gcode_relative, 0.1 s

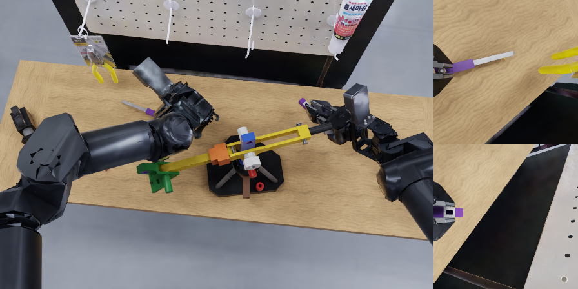R 632 -194 187, 59 64 -50, 72 -69 -3, 13. L 582 176 181, 26 42 -87, 85 -53 -1, 7. Camera 136 -7 1164, 36 4 -93, 11 -99 0

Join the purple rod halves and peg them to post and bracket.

T1 G91 G1 X0.0 Y0.0 Z0.0 A0.0 B0.0 C0.0 S0.0
T2 G91 G1 X-0.7 Y-0.1 Z-1.7 A0.0 B0.0 C0.0 S0.0
